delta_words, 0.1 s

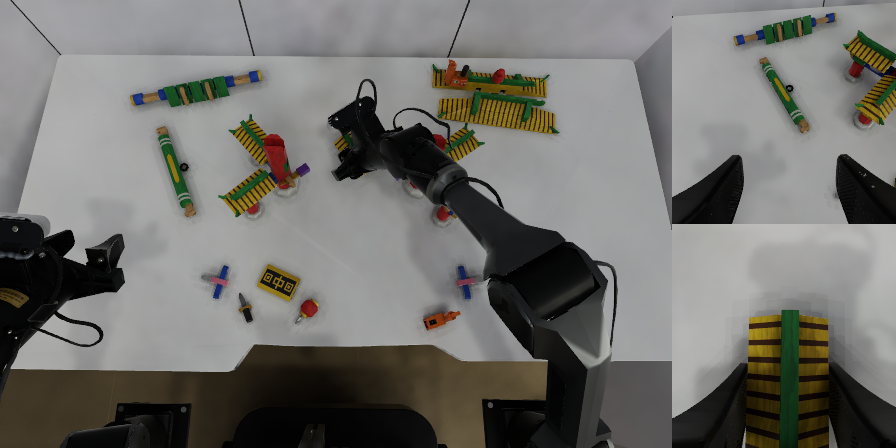R 38 730 360, -29 87 40, 81 0 59, 43. L -303 520 135, 6 71 70, 100 -1 -8, 57. Camera 750, 0 96 29, 100 0 0

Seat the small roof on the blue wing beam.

R left 2 up 1 tipaway 0 close 43 L right 0 tipaway 0 open 1
